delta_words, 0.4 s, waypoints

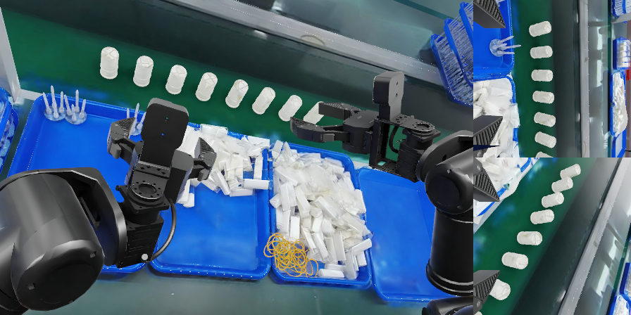R 364 557 449, -44 67 59, 80 0 60, 90. L 70 534 330, 10 57 81, 99 0 -13, 108. Camera 704, 31 83 47, 94 -35 0

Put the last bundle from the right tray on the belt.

done
